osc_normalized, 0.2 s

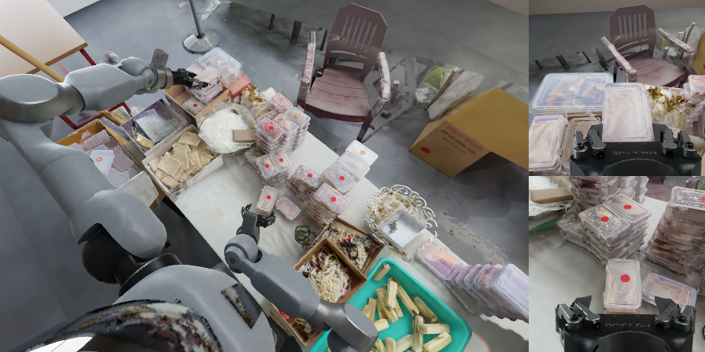R 328 209 122, 62 33 -71, 48 -88 1, 87. L 497 737 305, 78 4 -62, 5 -100 -1, 65. Camera 131 -9 1067, 29 30 -91, 72 -69 0

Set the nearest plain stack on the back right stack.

[0.005, 0.004, 0.001, 0.010, -0.006, -0.020, -0.73, 0.012, 0.026, 0.005, -0.002, 0.006, 0.021, -0.01]
